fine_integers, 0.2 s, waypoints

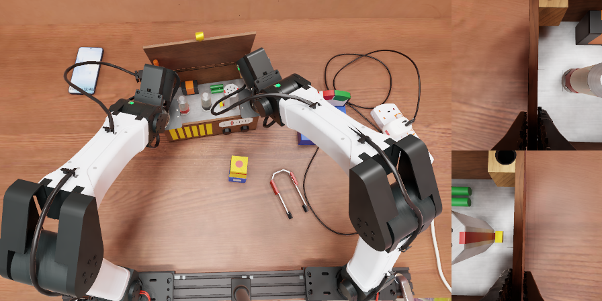R 435 -55 87, 46 6 -89, 14 -99 0, 7. L 404 177 87, 46 7 -88, 14 -99 -1, 7. Camera 65 30 792, 32 -1 -95, -3 -100 0
43462,-5485,8659,-30158,-2118,-7407,710,40442,17667,8671,-29992,-2078,-7475,684

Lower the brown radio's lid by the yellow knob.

43926,-5282,8779,-30065,-2704,-7474,0,40086,17704,8800,-30006,-2567,-7453,0
